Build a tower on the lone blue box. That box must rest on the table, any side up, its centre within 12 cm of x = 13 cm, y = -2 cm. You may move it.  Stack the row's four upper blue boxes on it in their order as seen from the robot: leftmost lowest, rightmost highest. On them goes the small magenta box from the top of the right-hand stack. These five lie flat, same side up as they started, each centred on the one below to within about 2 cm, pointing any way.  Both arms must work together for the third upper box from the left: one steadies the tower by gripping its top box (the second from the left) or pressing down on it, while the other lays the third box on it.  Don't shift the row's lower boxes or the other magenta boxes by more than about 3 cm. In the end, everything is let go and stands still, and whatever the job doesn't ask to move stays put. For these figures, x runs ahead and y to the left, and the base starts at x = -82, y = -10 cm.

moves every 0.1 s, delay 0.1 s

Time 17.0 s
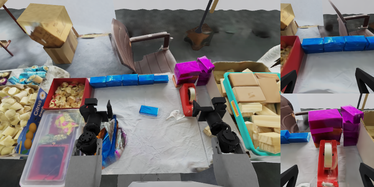C560 R574650326497535594600500503089e572640166 L449649324495534594600502504089e460640165 E500560

hold
hold
L499500504498503501484
L498500509497506503484
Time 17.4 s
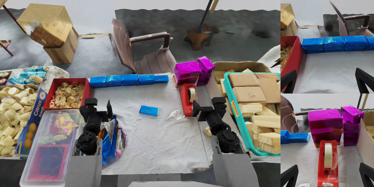C560 R574650326497535594600500503089e572640166 L450650324497535593600502503081e458641166 E500560

L493502518494511506491
L493499517496509505500
L490499522494511507500
L491502530491517509500
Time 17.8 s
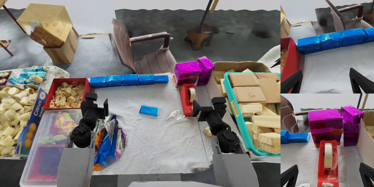C560 R574650326497535594600500503089e572640166 L447651330506542591599509490071e445642174 E500560

L491506538487524512500e415494561
L482503547486527515500e400484576
L480503551484530517500e393472589
L479507555481534518500e388459601
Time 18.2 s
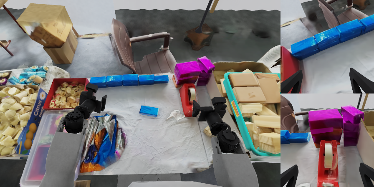C560 R574650326497535594600500503089e572640166 L447654339521554582593515466071e426641188 E500560

L473508560478537520500e387445615
L466508566477539523500e391433627
L460509570475542525500e400423637
L454510572474542527500e414418641
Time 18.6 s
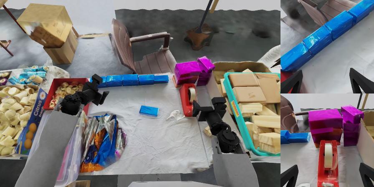C560 R574650326497535594600500503089e572640166 L449658349535565568579518442071e409635206 E500560

L448513573473544528500e429415645
L444513571473542528500e443417641
L441511565475539527500e452421629
L437511563475538528500e463422627
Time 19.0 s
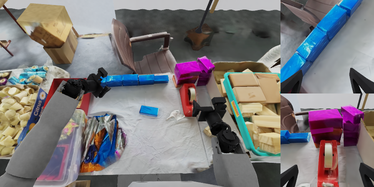C560 R574650326497535594600500503089e572640166 L451661357542574553564518425071e400629224 E500560

L434508559476534527500e470427616
L433510558476534527500e481429615
L435507551478530525500e486435603
L435509552478532526500e497438603
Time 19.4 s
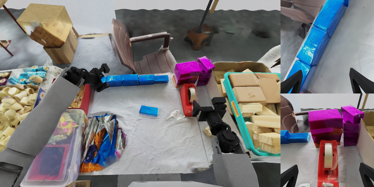C560 R574650326497535594600500503089e572640166 L449665365543582538547516413071e397622239 E500560

L437511552477532526500e509440605
L440513551477533526500e520444605
L445512547479531524500e525448597
L449510543481528522500e528453589
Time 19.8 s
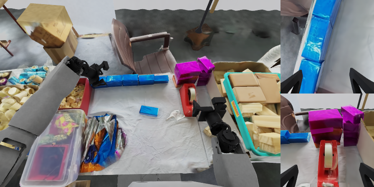C560 R574650326497535594600500503089e572640166 L442670372538590523530511405071e398615254 E500560

L457504536484523519500e525459574
L464499529487518515500e521466560
L470494523491513512500e515472544
L478491518495508508500e510479530
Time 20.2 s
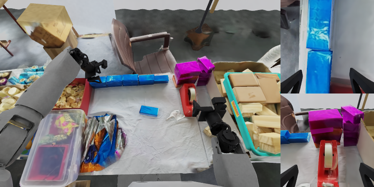C560 R574650326497535594600500503089e572640166 L434674377529596505512501401071e401609267 E500560

L489490512498503504500e505488515
L498492506
hold
L502502498
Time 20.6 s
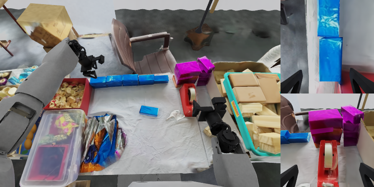C560 R574650326497535594600500503089e572640166 L430670381526597503510501400071e403605273 E500560

L502501499
hold
hold
hold
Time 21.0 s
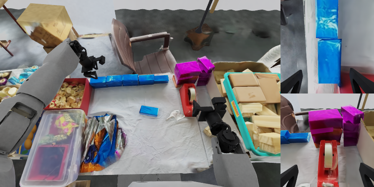C560 R574650326497535594600500503089e572640166 L431671381526597503510500400071e404605273 E500560

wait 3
L503506499
L506514498
L512527496
L516537494
L515534495
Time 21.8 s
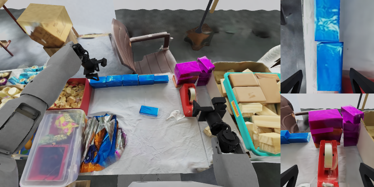C560 R574650326497535594600500503089e572640166 L434679381525597503510501401071e406608273 E500560

L512527496
L506517500
L504512501
L502505502
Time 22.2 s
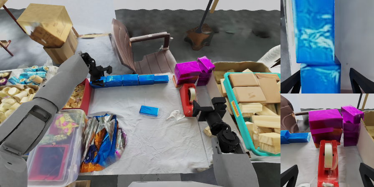C560 R574650326497535594600500503089e572640166 L438689379526597501509499400071e411611273 E500560

hold
L499498502501500499468
L499498502501500499467
L499498501500500500480
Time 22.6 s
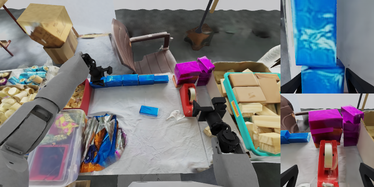C560 R574650326497535594600500503089e572640166 L437690379526597502509500400051e412611273 E500560

L499498501500500500489
L499498501500500500489
L500498500500500500489
L500492500
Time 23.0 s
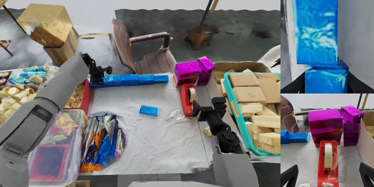C560 R574650326497535594600500503089e572640166 L437690379526597502509499400051e411611273 E500560

L500486500
L500473500
L498461501
L501455499501501500490
L507455498
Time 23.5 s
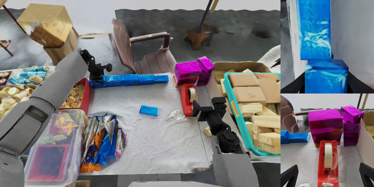C560 R574650326497535594600500503089e572640166 L438679378525597501508499400051e407609272 E500560

L521466491501503499490
L531478484501504499490
L546490476500506500490
L557498468499507500490
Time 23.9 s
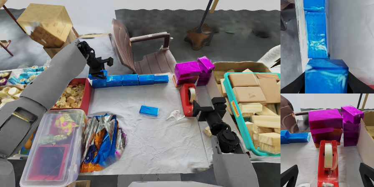C560 R574650326497535594600500503089e572640166 L448667375526597502505501400051e403608270 E500560

L564508463499509500490
L566511464500509499490
L566512465500509499490
L565511466500509499490
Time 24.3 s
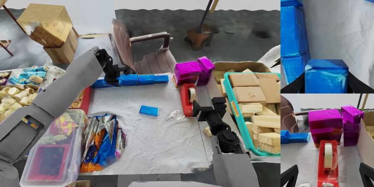C560 R574650326497535594600500503089e572640166 L472672361526597498493500400051e407613267 E500560

L565510466500508500490
L565510467500507500490
L558508471500506499490
L551506475500505499490
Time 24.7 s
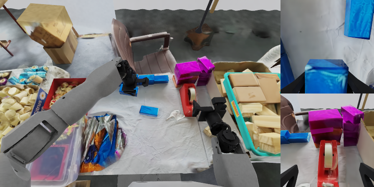C560 R574650326497535594600500503089e572640166 L496677349525597495483499401051e414619267 E500560

L535504482500503499490
L524502488501502499490
L510500496
L503498499
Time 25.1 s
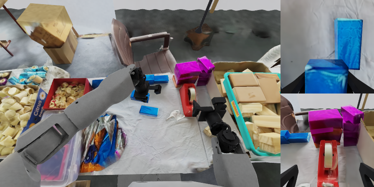C560 R574650326497535594600500503089e572640166 L506680343526596494480499402051e419622266 E500560

L501497501
L501497501
L501497500
L500498501
L501498500
L501498501
L500498501
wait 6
L505500494
L510501488
L517504478
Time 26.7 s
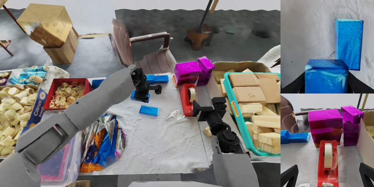C560 R574650326497535594600500503089e572640166 L507678343525597496481501402051e420623266 E500560

L521507472
L523511469
L521511472
L516510480
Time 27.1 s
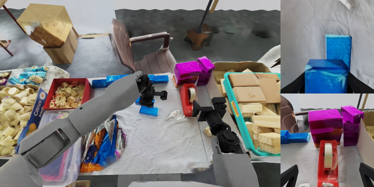C560 R574650326497535594600500503089e572640166 L515682333525597495481500402051e421625263 E500560

L513511484
L509513488
L507514491
L504514494e509508491
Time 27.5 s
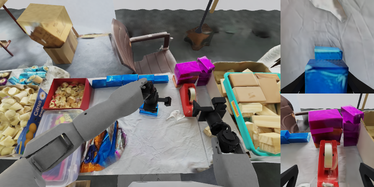C560 R574650326497535594600500503089e572640166 L519686329526597495481500402051e424628260 E500560

L501515496e509508491
L502510494
L502506493
L501501496499501500527
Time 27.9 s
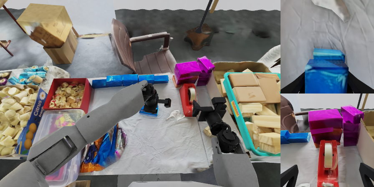C560 R574650326497535594600500503089e572640166 L519690329525597495481500402051e425630258 E500560

L501500497499501500527
L501500498499501500521
L501500498
hold
